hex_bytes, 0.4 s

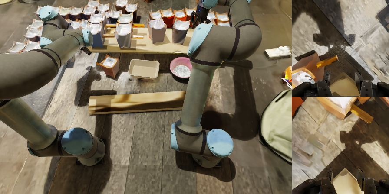R 325 760 936, -2 100 -3, 67 -1 -74, 47. L -374 762 756, 23 95 22, -68 0 73, 51. Camera 937, -1 87 49, 100 1 0

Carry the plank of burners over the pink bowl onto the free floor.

8D17497F5805800809CCE7278CB84E800800800CC6
